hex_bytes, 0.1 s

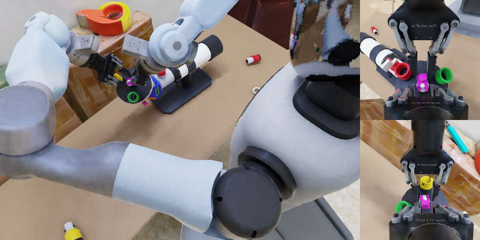R -149 713 577, -43 84 35, 17 -30 94, 19. L -164 739 585, 53 83 16, -18 29 -94, 33. Camera 1415, 0 86 51, 100 0 0

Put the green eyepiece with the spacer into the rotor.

7E5804784800800800D2180181976C800800800AF6
